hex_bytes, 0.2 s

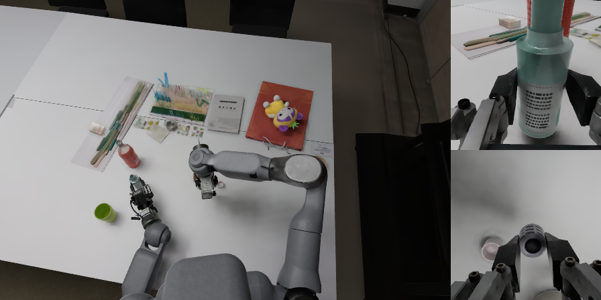R -96 1152 399, -1 100 0, -98 -1 -19, 26. L -432 1166 450, -49 17 85, 87 0 50, 41. Camera 1238, -2 89 46, 100 2 0

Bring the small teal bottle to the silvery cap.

80D87375980181675AD3A7D59127106D67ED82DAD9
